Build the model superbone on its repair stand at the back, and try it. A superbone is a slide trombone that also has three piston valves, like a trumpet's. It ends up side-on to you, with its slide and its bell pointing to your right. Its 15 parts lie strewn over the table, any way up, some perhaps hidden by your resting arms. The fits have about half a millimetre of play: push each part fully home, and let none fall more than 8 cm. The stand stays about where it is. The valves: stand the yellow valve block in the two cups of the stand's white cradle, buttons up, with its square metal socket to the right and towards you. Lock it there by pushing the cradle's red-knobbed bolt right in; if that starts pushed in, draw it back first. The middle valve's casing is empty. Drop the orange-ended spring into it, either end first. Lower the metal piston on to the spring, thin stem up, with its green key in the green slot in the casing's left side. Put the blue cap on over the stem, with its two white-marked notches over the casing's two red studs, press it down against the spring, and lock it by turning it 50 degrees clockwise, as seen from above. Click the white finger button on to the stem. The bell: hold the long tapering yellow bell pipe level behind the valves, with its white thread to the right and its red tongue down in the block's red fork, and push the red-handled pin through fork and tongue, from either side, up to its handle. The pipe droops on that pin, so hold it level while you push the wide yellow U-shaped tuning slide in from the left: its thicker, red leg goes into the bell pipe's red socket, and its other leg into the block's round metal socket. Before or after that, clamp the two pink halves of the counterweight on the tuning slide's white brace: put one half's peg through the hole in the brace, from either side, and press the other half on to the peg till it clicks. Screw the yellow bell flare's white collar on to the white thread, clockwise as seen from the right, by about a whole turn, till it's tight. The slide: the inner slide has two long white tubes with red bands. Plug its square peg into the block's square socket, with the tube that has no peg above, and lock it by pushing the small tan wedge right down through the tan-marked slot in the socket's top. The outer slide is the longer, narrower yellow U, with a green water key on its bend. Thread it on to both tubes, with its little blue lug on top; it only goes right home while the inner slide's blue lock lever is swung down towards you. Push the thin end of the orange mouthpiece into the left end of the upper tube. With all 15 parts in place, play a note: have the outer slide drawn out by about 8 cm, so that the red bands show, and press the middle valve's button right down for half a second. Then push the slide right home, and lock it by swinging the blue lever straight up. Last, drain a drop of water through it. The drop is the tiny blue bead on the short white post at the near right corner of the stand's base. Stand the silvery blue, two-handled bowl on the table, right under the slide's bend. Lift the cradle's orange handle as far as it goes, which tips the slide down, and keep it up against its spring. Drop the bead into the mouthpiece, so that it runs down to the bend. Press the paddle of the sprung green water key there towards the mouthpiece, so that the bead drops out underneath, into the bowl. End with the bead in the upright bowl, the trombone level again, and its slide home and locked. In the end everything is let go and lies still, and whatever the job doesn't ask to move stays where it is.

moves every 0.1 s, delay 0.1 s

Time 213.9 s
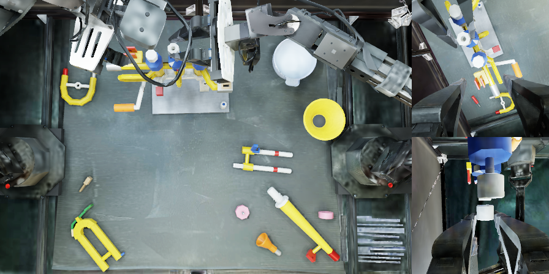C586 R488638302415553495508504400021 L472628304530595500468510406048

R500498496 L497504502
R500498496 L497504502
R500498496 L498505502
R500498496 L498505502
R499499496 L497504502
R499499496 L498505502
R500498496 L498505502
R500498496 L498505502
R500498496 L498504502
R500498496 L498505502
R500498496 L498504501
R500499496 L498504500
R499498497 L498504501
L499503502
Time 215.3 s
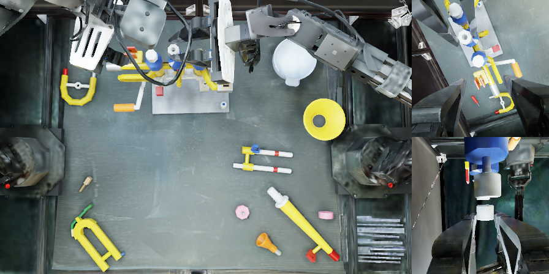C586 R488637301415553495508504400020 L472628304529596499468509406048

L499502501
L498502501
L498502501
L499503502
L499502501
R500502500 L499502501
R500503499500500499490 L499503501
R500506500 L499503501
R500507500 L498502501
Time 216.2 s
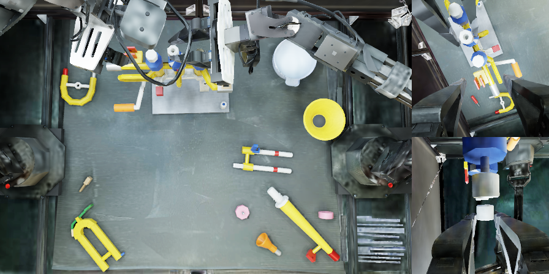C586 R488638301415553495509504400020 L472628304529596499468509406048

R500508500499501498490 L499502501
R501509500 L499503501
R500510500 L499502501
R500509501 L499503501
R500510501499501500490 L499503501
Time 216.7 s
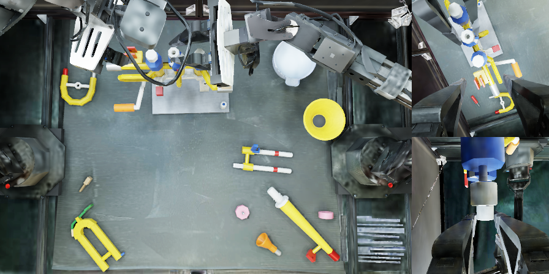C586 R488640301416554495508504400020 L472628304529596499468509406048

R500511501 L499502501
R500511501 L499503501
R500512500 L499503501
R500514500 L499502501
R500516500 L499503501
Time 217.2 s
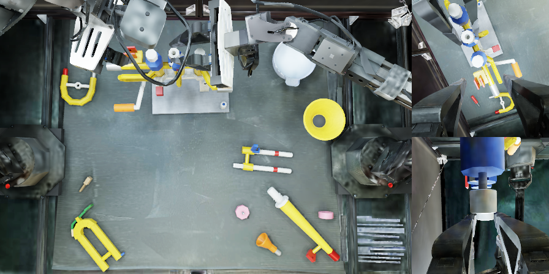C586 R488641301415552496507505400020 L472628304529596499468509406048

R499517500 L499502501
R499518500499500497490 L499502501
R499519500499500497490 L498502501
R500521500499500497490 L499502501
R500522500498500497490 L499503501
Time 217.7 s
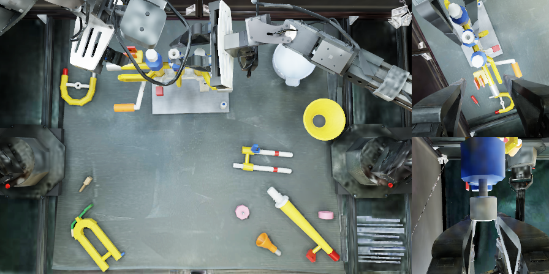C586 R488642301414552497507505400020 L472628304529596499468509406048

R500523500498500497490 L499503501
R500524500498499496490 L499502501
R499525500498499496490 L499503501
R500525500498499496490 L499502501
R500526501498500496490 L499502501
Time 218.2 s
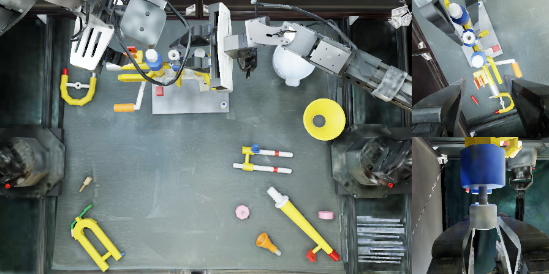C586 R488643301414551497507505400020 L472628304529596499468509406048

R500527501498500496490 L499502501
R501528500498500496490 L499502501
R500500500500500500490 L499502501
L499502501
R500504500 L499502500
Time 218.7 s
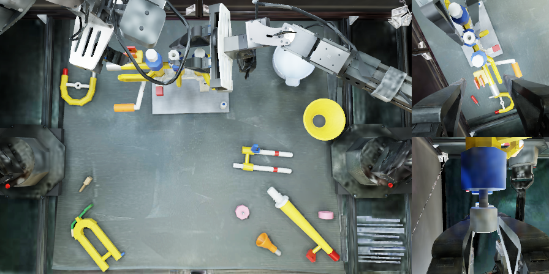C586 R488643301413549498506507400020 L471628304529596499469509405048

R499506501 L499502500
R499507501
R499507502
R499507502
R499507502
R499507502
R500508501
R500509502
R500508502
